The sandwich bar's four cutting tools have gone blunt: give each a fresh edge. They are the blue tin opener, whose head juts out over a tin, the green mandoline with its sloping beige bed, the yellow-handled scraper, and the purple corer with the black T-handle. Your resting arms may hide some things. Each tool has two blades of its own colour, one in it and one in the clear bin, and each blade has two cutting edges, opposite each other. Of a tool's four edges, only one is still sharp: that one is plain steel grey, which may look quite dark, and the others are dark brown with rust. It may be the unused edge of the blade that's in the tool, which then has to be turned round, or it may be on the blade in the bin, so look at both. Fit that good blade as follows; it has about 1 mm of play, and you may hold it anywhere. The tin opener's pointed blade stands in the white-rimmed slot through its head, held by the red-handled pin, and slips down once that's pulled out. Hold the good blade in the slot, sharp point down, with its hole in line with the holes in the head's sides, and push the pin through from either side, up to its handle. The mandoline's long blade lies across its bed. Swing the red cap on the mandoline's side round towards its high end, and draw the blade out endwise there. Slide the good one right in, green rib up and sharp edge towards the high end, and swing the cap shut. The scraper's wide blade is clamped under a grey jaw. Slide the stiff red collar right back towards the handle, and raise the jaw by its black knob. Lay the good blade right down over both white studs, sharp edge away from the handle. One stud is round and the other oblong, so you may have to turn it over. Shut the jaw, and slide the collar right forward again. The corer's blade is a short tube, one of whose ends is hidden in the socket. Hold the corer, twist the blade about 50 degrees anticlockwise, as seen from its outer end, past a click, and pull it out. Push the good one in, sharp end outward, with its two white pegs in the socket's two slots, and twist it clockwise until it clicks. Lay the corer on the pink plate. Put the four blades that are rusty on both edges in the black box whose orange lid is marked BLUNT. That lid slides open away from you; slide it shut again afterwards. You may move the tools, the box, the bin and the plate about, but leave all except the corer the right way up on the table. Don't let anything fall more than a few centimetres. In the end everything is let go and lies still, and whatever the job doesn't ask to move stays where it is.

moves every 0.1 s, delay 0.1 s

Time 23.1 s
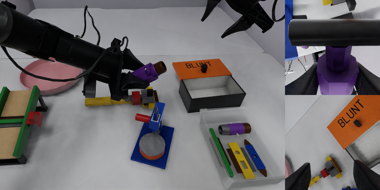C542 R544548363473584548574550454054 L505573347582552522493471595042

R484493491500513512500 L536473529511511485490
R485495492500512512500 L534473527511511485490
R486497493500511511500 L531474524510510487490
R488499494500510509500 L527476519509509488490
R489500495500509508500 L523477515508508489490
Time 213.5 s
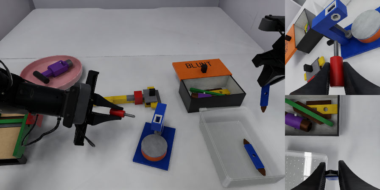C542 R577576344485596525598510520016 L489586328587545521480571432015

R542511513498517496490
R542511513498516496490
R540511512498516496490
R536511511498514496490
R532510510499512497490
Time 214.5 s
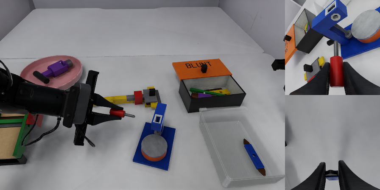C542 R602586349500599514599502487016 L489586328587545521480571432015

R514502508502505498490
R513502508502505498490
R513502508502505498490
R513502507502504498490
R511500507502503498490
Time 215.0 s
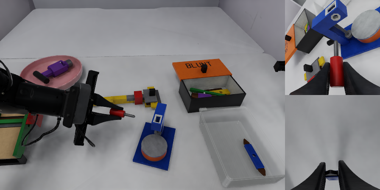C542 R605588349502599512598500482016 L489586328587545521480571432015

R508499507503502499490
R506498507503502499490
R505497506504502499490
R505497507504502499490
R505497507504502499490
R503498505503501499490
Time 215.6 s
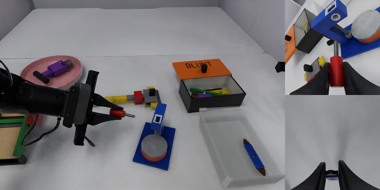C542 R607589349502599511598500481016 L489586328587545521480571432015

R502498505
R502498505
R501498503
R501499502
R500499501
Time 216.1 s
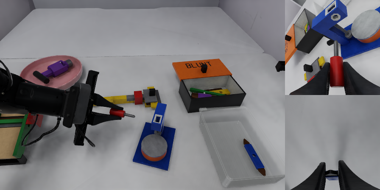C542 R607589350503599513598500480016 L489586328587545521480571432015

hold
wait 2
R500503501500500500507
R500507502
R500512505
R500517506
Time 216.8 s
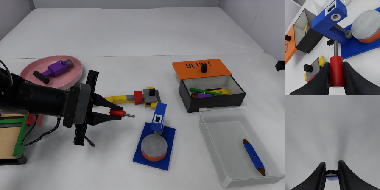C542 R608589351503599515598500480016 L489586328587545521480571432015

R500520509
R500520512
R501520514
R501520513
R500524511
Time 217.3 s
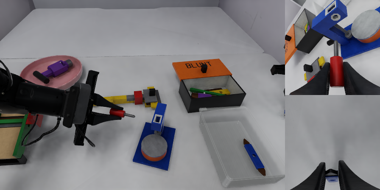C542 R609595355503599514598500479016 L489586328587545521480571432015

R500526509
R498523506
R497522502
R496521500
R496521499
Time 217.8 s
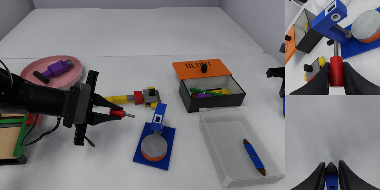C542 R610600359504599516598499479016 L489586328587545521480571432015

R496521498497499501500
R496521497497499501500
R495521496497499501500
R495520496496499501500
R495518495496499501500
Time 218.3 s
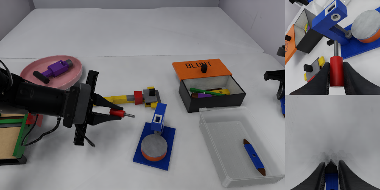C542 R611603361505598517598499478016 L489586328587545521480571432015

R495515494496499501500
R494513493496499501500
R494513493496499501500
R495512493496499501500
R494512493496499501500
R495511494497499501500
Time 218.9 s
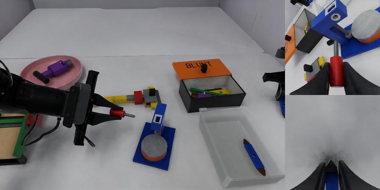C542 R610605361505598517598499479016 L489586328587545521480571432015

R496509494
R497506495
R499502498
hold
hold
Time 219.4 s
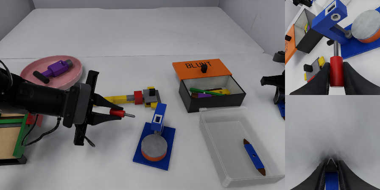C542 R609607359504599514598499479016 L489586328587545521480571432015

R500500499500500500514
R500500500500500500511
R500499501500500500505
hold
hold
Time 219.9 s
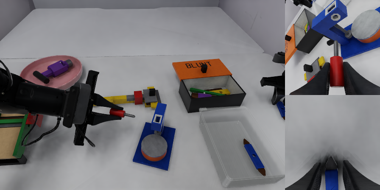C542 R609608359504599514598499479027 L489586328587545521480571432015

hold
R501491499
R501484498
R504476493503501498500
R508468491505502496500
R513468487510503493500
R518471486513504490500
R521479483517504488500
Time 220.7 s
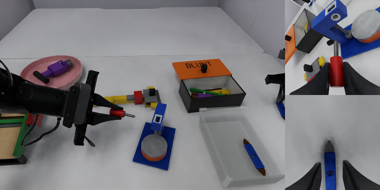C542 R609601354507598517598497479027 L489586328587545521480571432015

R522483482520503487500
R515487483523501489515
R509489484524500490515
R500490486525498493508
R493490487525497496500
